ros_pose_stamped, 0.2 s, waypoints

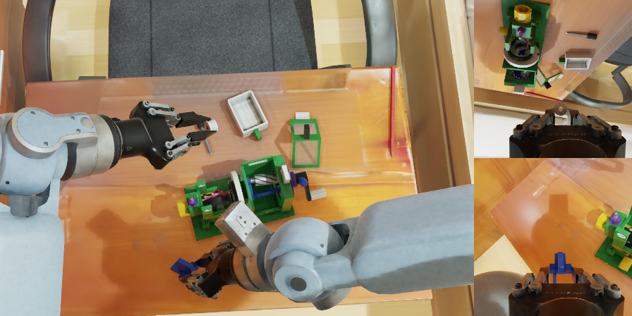R 256 62 67, 9 51 -85, 72 -63 -30, 34. L 443 23 199, 31 -71 -63, 92 39 2, 20. Camera 102 -2 1099, 31 -2 -95, -5 -100 0
right_pose: {position: {x: 0.2560, y: 0.0622, z: 0.0665}, orientation: {x: -0.890, y: -0.367, z: -0.147, w: 0.227}}
right_gripper: {position: 0.0338}
left_pose: {position: {x: 0.4431, y: 0.0226, z: 0.1988}, orientation: {x: 0.504, y: 0.748, z: -0.229, w: 0.364}}
left_gripper: {position: 0.0201}

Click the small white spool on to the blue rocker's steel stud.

right_pose: {position: {x: 0.2620, y: 0.0353, z: 0.0784}, orientation: {x: -0.870, y: -0.410, z: -0.167, w: 0.217}}
right_gripper: {position: 0.0231}
left_pose: {position: {x: 0.4430, y: 0.0234, z: 0.1990}, orientation: {x: 0.504, y: 0.749, z: -0.230, w: 0.365}}
left_gripper: {position: 0.0093}
